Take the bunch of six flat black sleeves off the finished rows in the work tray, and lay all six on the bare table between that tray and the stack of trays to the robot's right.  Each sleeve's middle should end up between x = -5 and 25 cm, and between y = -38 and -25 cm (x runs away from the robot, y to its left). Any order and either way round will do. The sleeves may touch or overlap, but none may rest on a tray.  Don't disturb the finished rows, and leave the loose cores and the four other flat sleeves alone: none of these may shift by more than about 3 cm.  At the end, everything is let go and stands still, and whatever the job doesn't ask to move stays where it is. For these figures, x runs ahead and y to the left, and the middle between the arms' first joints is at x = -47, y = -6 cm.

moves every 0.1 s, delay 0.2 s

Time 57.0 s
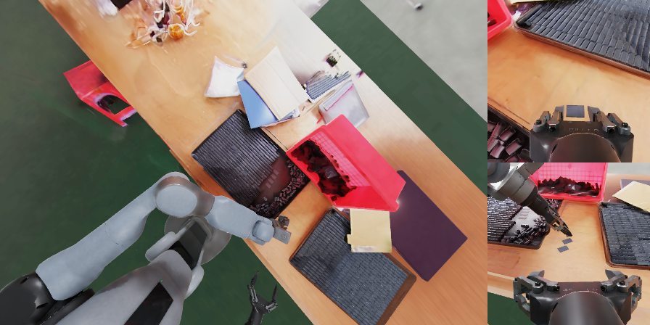C584 R534683135545558568583500444103e423634038 L565704187562577482472500404043e453601243

L490470512502505502500
L485474519502505503500
L480481523502505503500
L476492527502505503500
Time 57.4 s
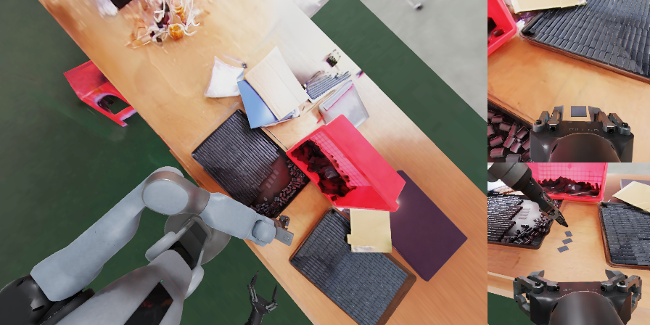C584 R534683135545558568583500444103e423634038 L562693191559579480468501405044e450594247

L474499529502505504500
L472504530502505504500
L473503530503505504500
L473504530503505504500e485480509
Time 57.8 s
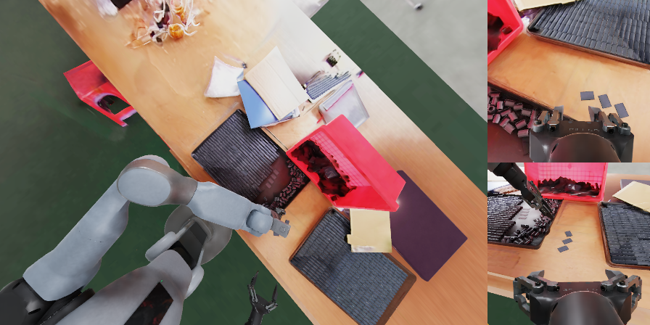C584 R534683135545558568583500444103e423634038 L553689201554581477461501408044e443586253

L474503529502505504500e486479507
L474503532503505503500
L474504532503504503500
L473504530502504504500
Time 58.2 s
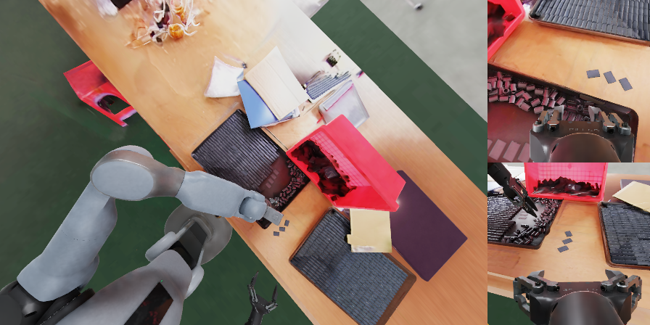C584 R534683135545558568583500444103e423634038 L542690214548584476453502412044e436578257

L473503530502505504500e488482504
L474503532502505504500e489481502
L474503532503505504500
L474503533503504504500
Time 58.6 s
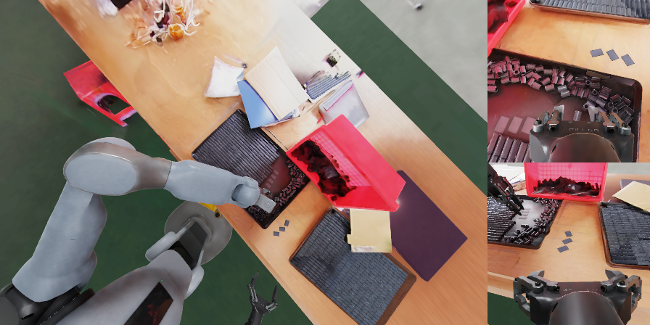C584 R534683135545558568583500444103e423634038 L532690225542587474446501416044e430573260

L475502533502504503500
L475502533502504503500
L474503534503504504500e489488502
L475503533503504504500e491489501
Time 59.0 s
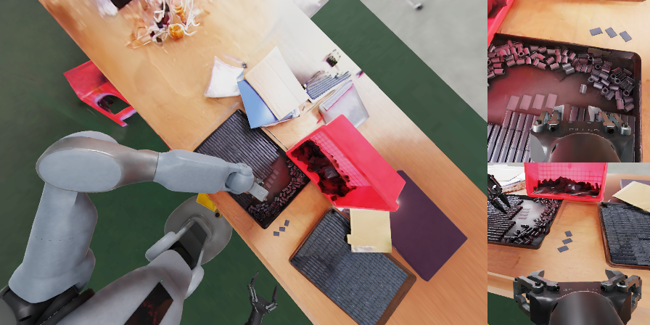C584 R534683135545558568583500444103e423634038 L523690236536589474440501420044e425568261

L475503534503504503500
L474505533502504503500
L475507531502503504500
L484506522502501503500
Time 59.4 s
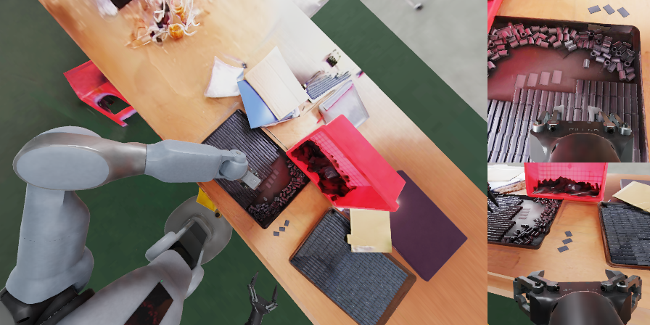C584 R534683135545558568583500444103e423634038 L514691246531591474435500424044e422566262

L489511516
L490515513500501501500
L488519513
L490515512
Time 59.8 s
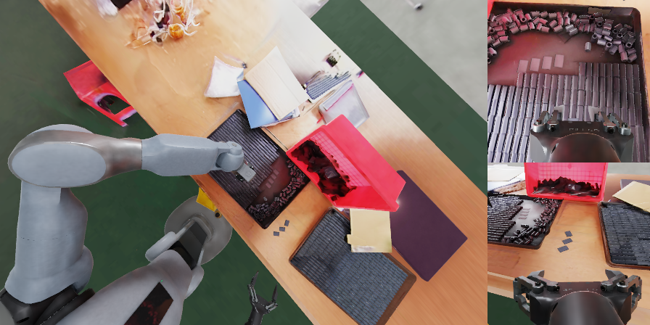C584 R534683135545558568583500444103e423634038 L509694252529592474433500426044e420567263

L491512510
L492511509
L493510508
L494508508501500501500
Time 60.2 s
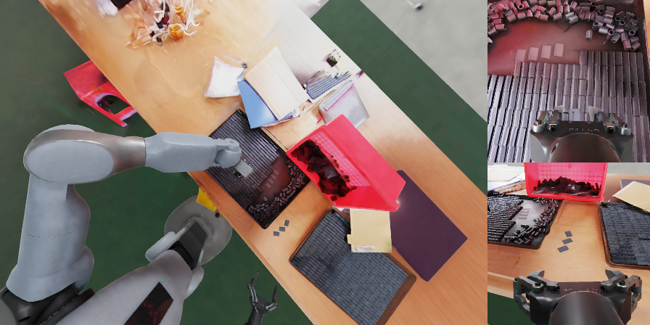C584 R534683135545558568583500444103e423634038 L508698254529592474433500426044e420569263

L494508508
L494508506
L493509506
L494506506
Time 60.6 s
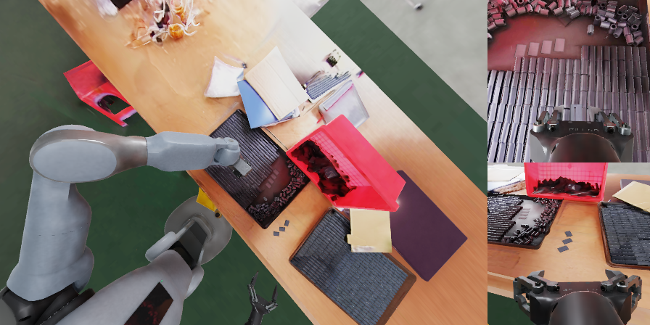C584 R534683135545558568583500444103e423634038 L507700256528592474433500426044e420570264

L495504505
L496503504
L496503504
L496503504
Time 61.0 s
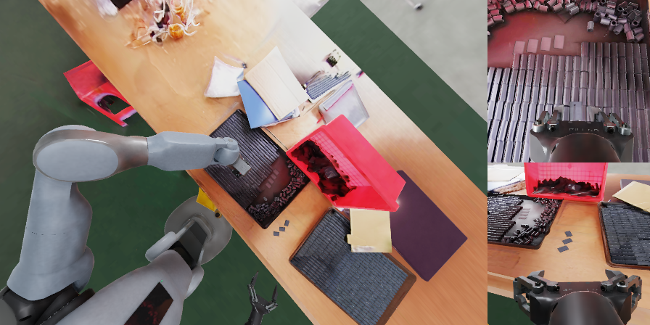C584 R534683135545558568583500444103e423634038 L506701256528592474433500426044e420571264

L496503503
L498502502
L499502501
L499501501
L499501501
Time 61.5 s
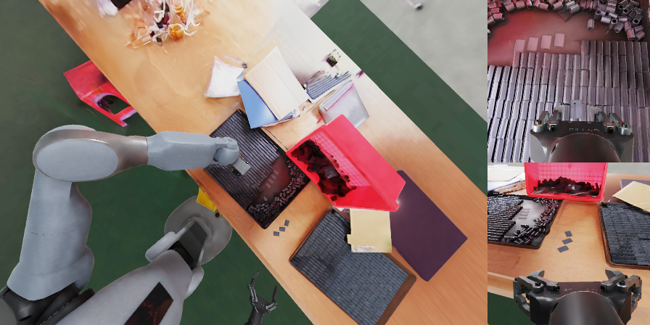C584 R534683135545558568583500444103e423634038 L506701257528593474433500426044e420571264

L499501501
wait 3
L499501500500500500472
L499501500500500500472
L499501500500500500479
L499501499500500500494
hold
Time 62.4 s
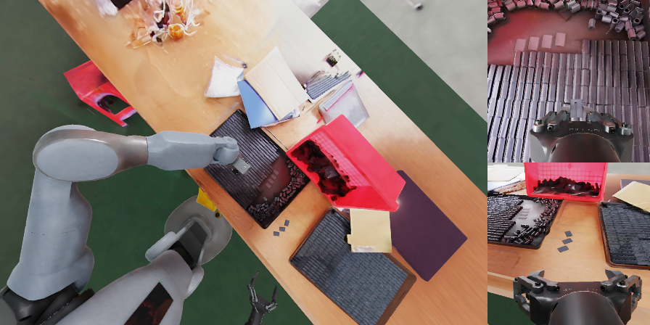C584 R534683135545558568583500444103e423634038 L506701258528593474433500426020e419571264

hold
hold
L499501499500500500507
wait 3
L499498499
L499496499
L506481493
L514465486499499498500
L527466478498498495500
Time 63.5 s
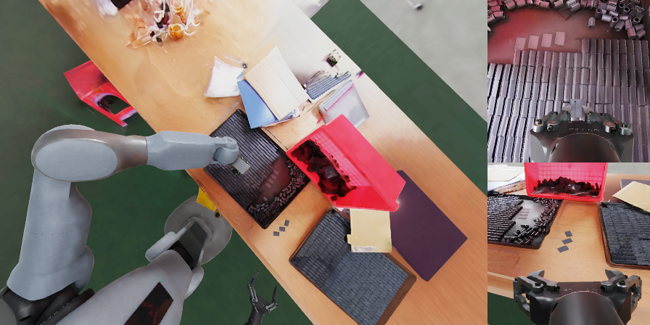C584 R534683135545558568583500444103e423634038 L504700257527593475434499425020e419570264

L531478472497498494500
L530490469496498495500
L531493468496498495500
L532494469497498495500
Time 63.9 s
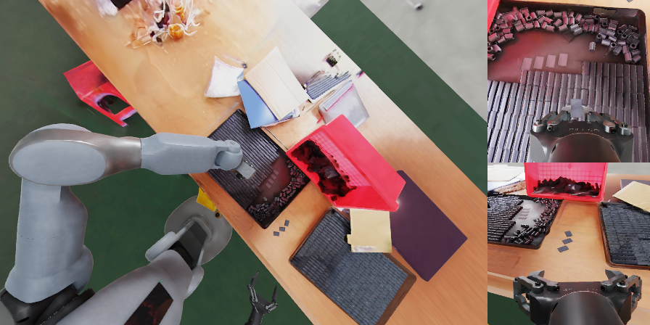C584 R534683135545558568583500444103e423634038 L514692249533591474437500422020e420567263

L532494470497498495500e510512499
L532494469497498495500e510513499
L532494470496497495500
L533493470496497495500
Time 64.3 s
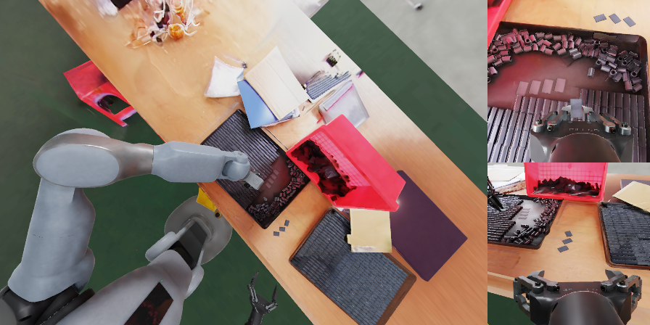C584 R534683135545558568583500444103e423634038 L526692237539588472441501420020e426572261

L533493471497497495500
L533493471497498495500
L532493470497498495500
L532493472497497494500
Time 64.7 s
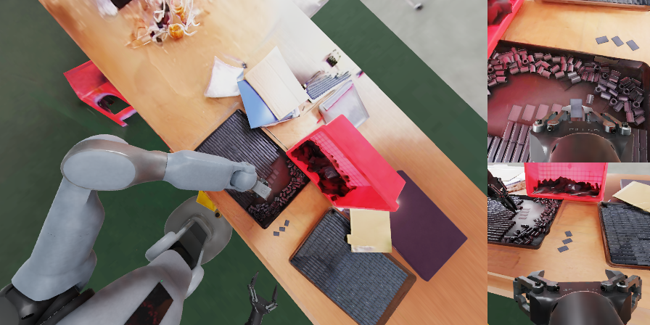C584 R534683135545558568583500444103e423634038 L536692228544585470444501417020e431576260

L532492471497497495500
L532492471497497495500
L533492471497497495500
L532493471496497495500e513519493
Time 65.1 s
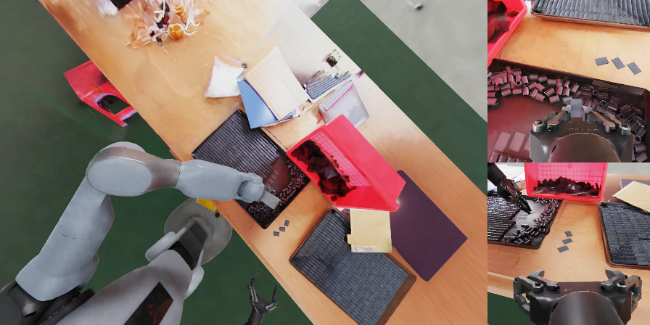C584 R534683135545558568583500444103e423634038 L547692218550581470448501415020e437581257

L532492471496497494500e513520493
L532493472496497494500
L532494470497497495500
L532498472497497495500
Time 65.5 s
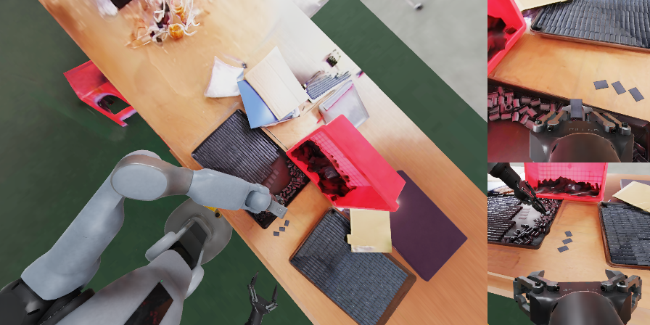C584 R534683135545558568583500444103e423634038 L557693208556577470452501413020e443588253

L529501474496497495500e513525488
L519501485497498497500e506520494
L513505490
L513507493
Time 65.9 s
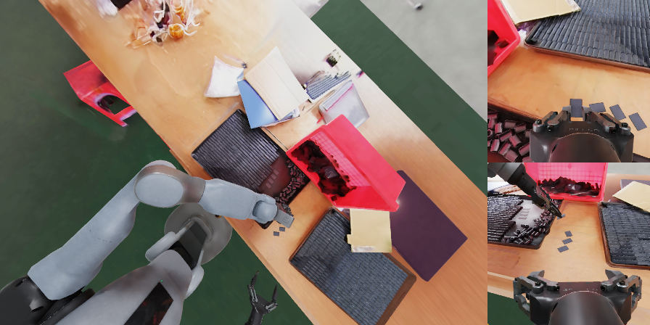C584 R534683135545558568583500444103e423634038 L566696199560574469455500411020e448596248

L511509491499499498500
L509508494
L507506496
L506504497
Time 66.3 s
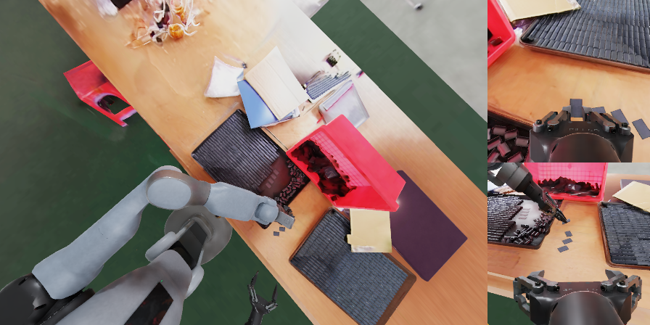C584 R534683135545558568583500444103e423634038 L569701196561573470456500410020e450601246

L505502498e500509498
L505501497e500509499
L506499495
L508498497
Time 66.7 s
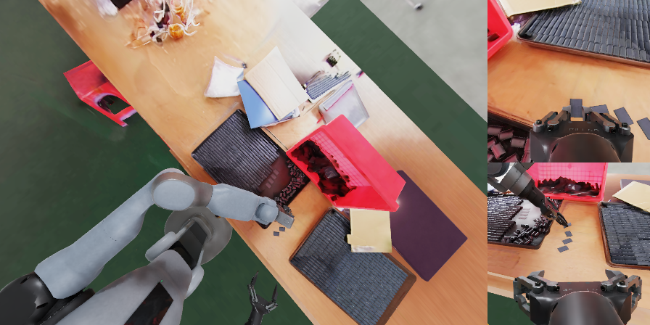C584 R534683135545558568583500444103e423634038 L570705196561574470455500410020e451604244

L507498495498500498500
L505497496
L504496497
L504495497
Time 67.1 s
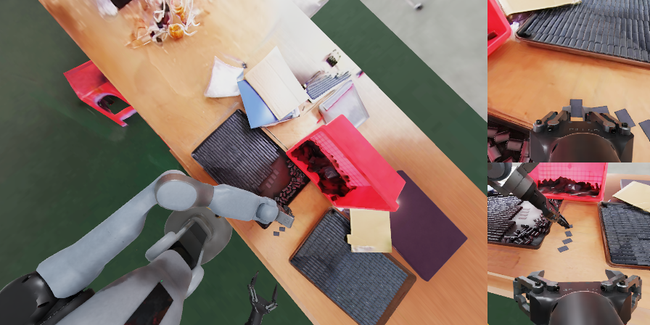C584 R534683135545558568583500444103e423634038 L571706196562573469456500410020e451606244

L503495497
L503495498
L503495498
L503495498
L503496498
L502497499
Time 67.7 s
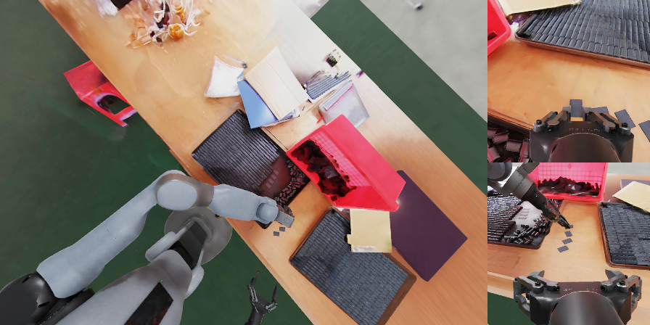C584 R534683135545558568583500444103e423634038 L571705195562572469456500410020e452606244

L501498499
hold
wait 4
L500498500500500500520
L500497500500500500520
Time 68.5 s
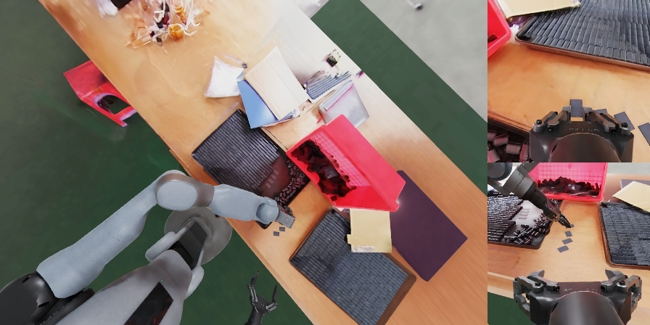C584 R534683135545558568583500444103e423634038 L571705195562572469456500410020e451605244

L496479505501500501515
L492463510501500502505
L488462519501501501500
L481476522502502502500
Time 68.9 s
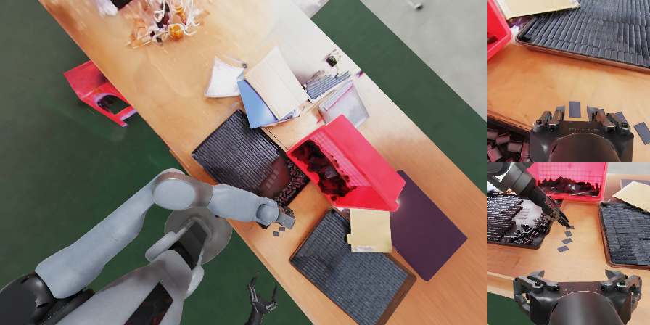C584 R534683135545558568583500444103e423634038 L570695198561573469455500410039e449600247

L475492527502501503500
L475498528502501503500
L472505530502501504500
L473504530502502504500
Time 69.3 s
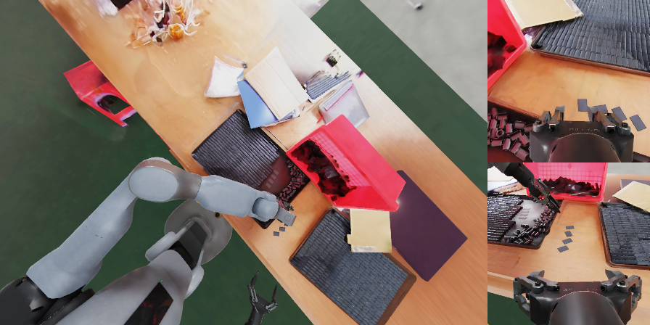C584 R534683135545558568583500444103e423634038 L562690208559575470454500411039e442592254

L473504530503502504500
L474504531503501504500
L474504529502501503500
L473504531502501503500
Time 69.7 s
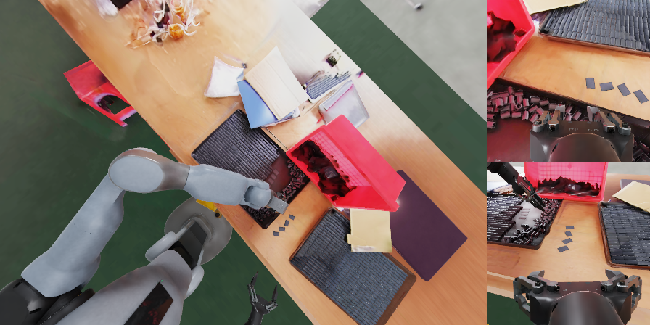C584 R534683135545558568583500444103e423634038 L552689219555578470452500412039e435588259

L473504531502501504500
L474503530502501504500e486484506
L474504531502501503500e486484505
L473504532502501503500
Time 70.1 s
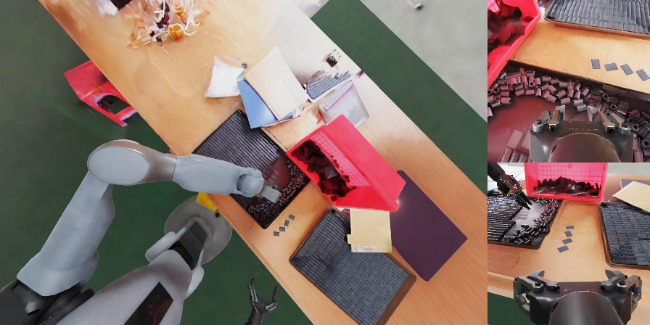C584 R534683135545558568583500444103e423634038 L543689230551581471450500413039e428584262

L473504532502500504500
L474503530502500504500
L474503530502501504500
L473504531502501504500
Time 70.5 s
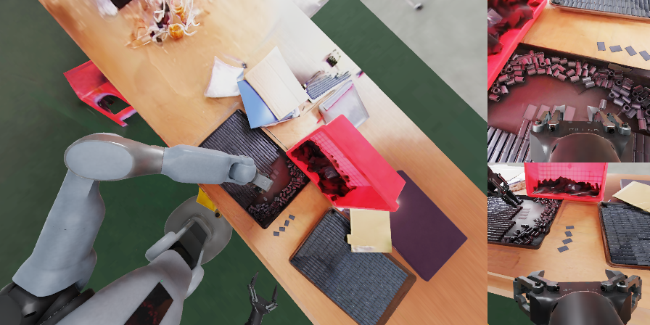C584 R534683135545558568583500444103e423634038 L533689241547584472449500414039e422579265

L474504533503501503500
L474503534503500503500
L474503533502500503500
L474503532502501503500
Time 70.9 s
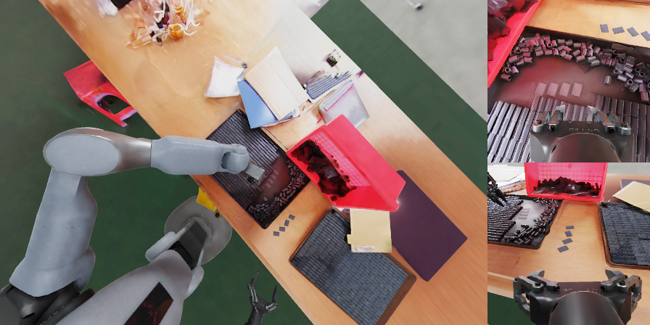C584 R534683135545558568583500444103e423634038 L525690251544586474447501415039e417577266

L473503534502500504500
L474502533502500504500
L474502534502500503500
L474503534502500503500
